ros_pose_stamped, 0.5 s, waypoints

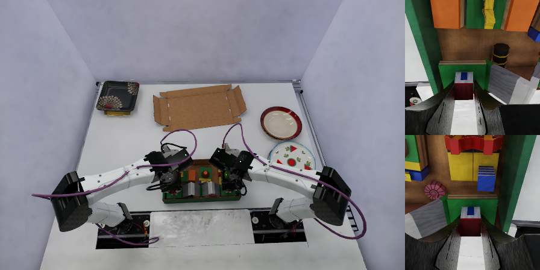R 118 -113 72, 20 7 -98, 2 -100 -7, 22. L 117 105 78, 20 -5 -98, 2 -100 6, 22. Camera -158 4 953, 51 -2 -86, -3 -100 1
right_pose: {position: {x: 0.1177, y: -0.1131, z: 0.0719}, orientation: {x: -0.994, y: -0.005, z: -0.100, w: 0.033}}
right_gripper: {position: 0.0219}
left_pose: {position: {x: 0.1168, y: 0.1054, z: 0.0779}, orientation: {x: 0.995, y: 0.012, z: 0.099, w: 0.028}}
left_gripper: {position: 0.0219}

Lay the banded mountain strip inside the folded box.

right_pose: {position: {x: 0.1206, y: -0.1188, z: 0.0455}, orientation: {x: -0.994, y: -0.008, z: -0.102, w: 0.028}}
right_gripper: {position: 0.0000}
left_pose: {position: {x: 0.1197, y: 0.1086, z: 0.0499}, orientation: {x: 0.994, y: 0.014, z: 0.108, w: 0.028}}
left_gripper: {position: 0.0000}
